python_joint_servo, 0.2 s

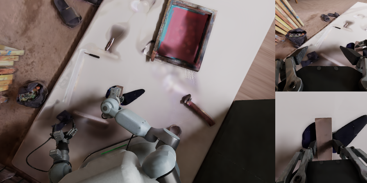R joints -63 77 -7 86 79 -17 72, 337 -122 33, 20 -14 -97, -55 -84 1, 51. L joints 115 -73 -28 -123 -11 14 -3, 296 207 234, 80 -12 -59, -15 -99 0, 101. Camera 236 -222 1321, 6 -3 -100, -37 -93 0
right.servo_j([-1.098, 1.349, -0.127, 1.498, 1.382, -0.295, 1.250])
right.gripper.move(0.051)
left.servo_j([2.012, -1.273, -0.495, -2.142, -0.188, 0.248, -0.057])
left.gripper.move(0.101)

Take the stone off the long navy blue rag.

right.servo_j([-1.096, 1.308, -0.098, 1.590, 1.424, -0.354, 1.294])
right.gripper.move(0.010)
